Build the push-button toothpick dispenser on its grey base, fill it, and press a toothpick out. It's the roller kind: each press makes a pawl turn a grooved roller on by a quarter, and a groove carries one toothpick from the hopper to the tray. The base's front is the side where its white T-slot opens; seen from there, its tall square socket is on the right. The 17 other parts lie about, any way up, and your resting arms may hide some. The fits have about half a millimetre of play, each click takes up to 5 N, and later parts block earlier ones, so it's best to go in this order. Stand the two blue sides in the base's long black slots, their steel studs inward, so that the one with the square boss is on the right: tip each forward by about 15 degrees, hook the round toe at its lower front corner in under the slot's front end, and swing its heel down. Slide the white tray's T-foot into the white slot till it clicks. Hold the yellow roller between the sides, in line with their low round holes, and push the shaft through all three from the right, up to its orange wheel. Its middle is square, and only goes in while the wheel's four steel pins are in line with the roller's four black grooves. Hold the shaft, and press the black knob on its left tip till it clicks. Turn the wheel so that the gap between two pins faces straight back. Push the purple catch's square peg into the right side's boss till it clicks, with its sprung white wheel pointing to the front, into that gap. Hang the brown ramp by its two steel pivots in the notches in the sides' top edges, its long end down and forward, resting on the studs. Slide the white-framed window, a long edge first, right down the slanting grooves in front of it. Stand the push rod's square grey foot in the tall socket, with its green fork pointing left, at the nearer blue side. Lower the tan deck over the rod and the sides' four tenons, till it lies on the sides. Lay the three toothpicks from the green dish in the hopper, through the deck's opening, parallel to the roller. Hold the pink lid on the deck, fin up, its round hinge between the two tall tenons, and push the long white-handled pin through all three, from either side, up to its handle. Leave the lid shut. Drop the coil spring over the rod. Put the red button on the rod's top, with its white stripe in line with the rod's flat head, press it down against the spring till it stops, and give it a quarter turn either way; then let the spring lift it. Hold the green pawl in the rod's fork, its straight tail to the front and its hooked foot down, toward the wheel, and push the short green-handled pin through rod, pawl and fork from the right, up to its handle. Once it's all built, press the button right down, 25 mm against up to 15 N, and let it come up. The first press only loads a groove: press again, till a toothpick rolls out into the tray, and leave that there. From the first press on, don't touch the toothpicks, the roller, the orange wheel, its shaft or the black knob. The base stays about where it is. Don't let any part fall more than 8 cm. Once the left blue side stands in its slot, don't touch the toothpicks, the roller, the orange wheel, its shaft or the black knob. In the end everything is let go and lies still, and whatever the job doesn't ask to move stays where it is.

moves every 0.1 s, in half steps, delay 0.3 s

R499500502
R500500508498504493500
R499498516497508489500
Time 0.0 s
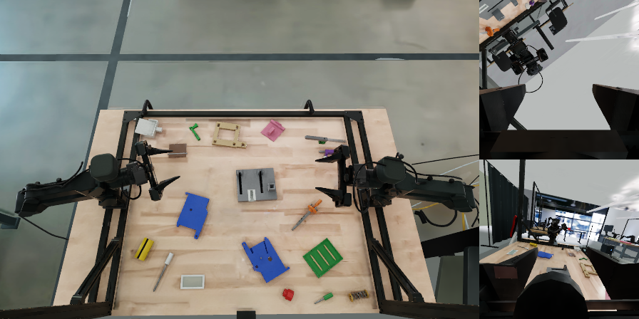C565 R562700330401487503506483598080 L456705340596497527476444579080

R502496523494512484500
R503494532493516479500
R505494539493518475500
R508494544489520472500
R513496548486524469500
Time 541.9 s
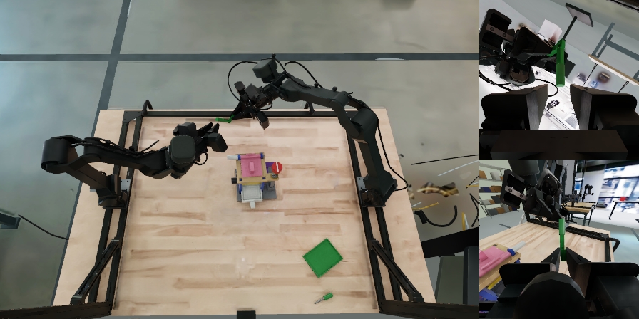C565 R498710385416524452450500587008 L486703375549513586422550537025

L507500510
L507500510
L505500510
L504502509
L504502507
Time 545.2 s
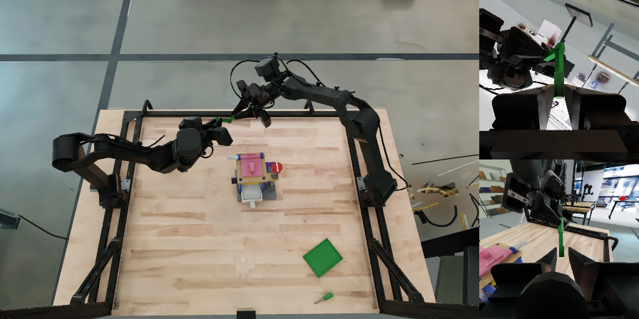C565 R500709387416524452450500587017 L489704381549514586422550536011

R507496504
R509498505
R509498505
R509496505
R509496505
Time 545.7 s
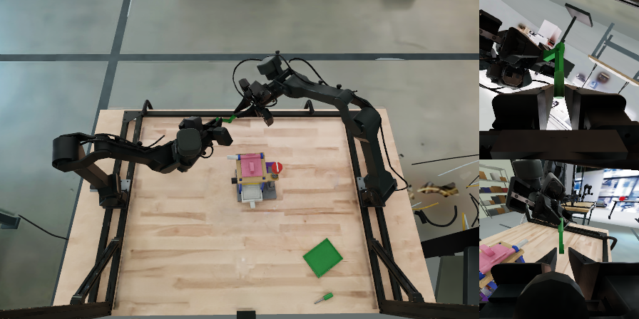C565 R502709388416524452450500587017 L489704381549514586422550536011

R509496505
R509496507
R505496504
hold
hold
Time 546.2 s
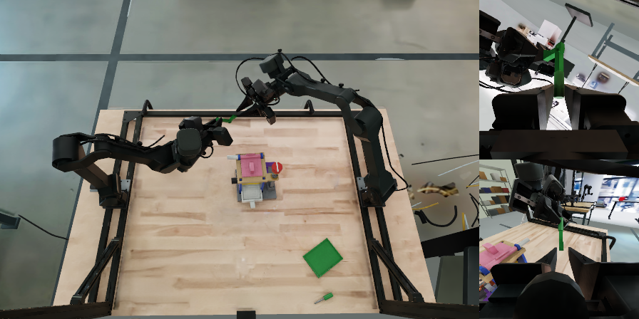C565 R504708389416524452450500587017 L489704381549514586422550536011

hold
R502488501
R501478498
R501470498
R501468498
R502468501
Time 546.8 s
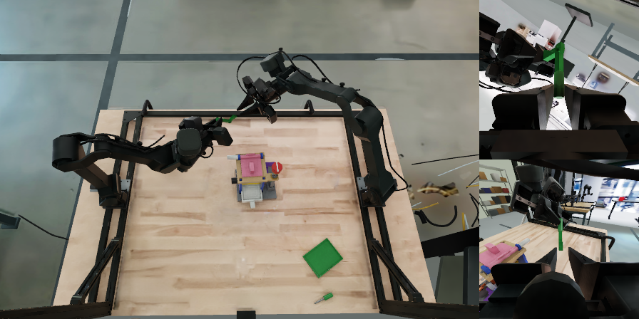C565 R505707389416524452450500587017 L489704381549514586422550536011

R501470498
R501474498
R501474498
R502472501
R502470501
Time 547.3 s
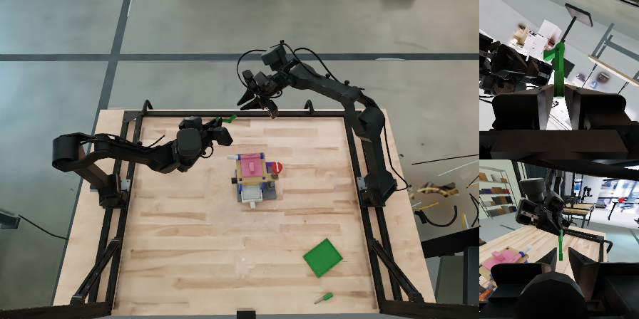C565 R505700389416524452450500587017 L489704381549514586422550536011

R501470498
R500470500
R501468498
R501472498
R500488500
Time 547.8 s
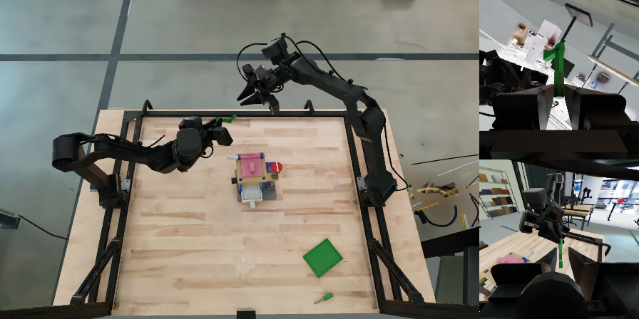C565 R505692389416524452450500587017 L489704381549514586422550536011

hold
hold
hold
hold
R498500491499500496500
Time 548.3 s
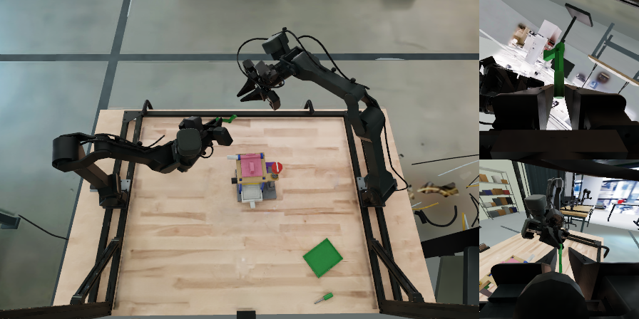C565 R505688389416524452450500587017 L489704381549514586422550537011

R496498470499502489500
R494498440495504480500
R498496414491508473500
R506500391490512464500
R519504374491516460500
R537510363492520456500
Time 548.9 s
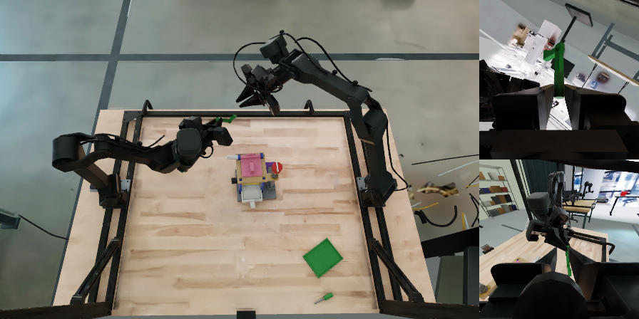C565 R504687381418531452452506587017 L489704381549514586422550537011

R558516363492522454500
R577522368496526455500
R594532381500528456500
R606538399503530461500
R614540420506530466500
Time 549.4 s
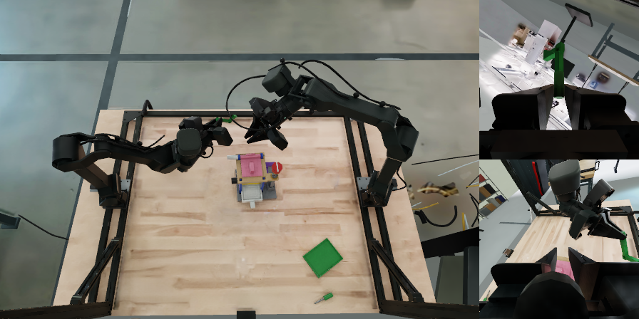C565 R513688348428558461471526592017 L489704381549514586422550537011

R613542441508530473500
R606540457510528480500
R593538474511524484500
R577534487510520488500
R558526494508516494500
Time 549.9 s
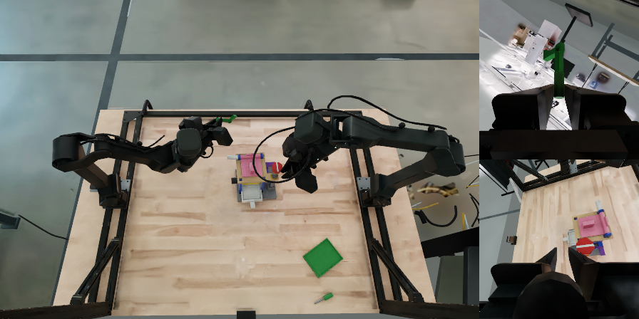C565 R540696326442579482503524597017 L489704381549514586422550537011

R534516497505510497500
R512508501
hold
hold
hold
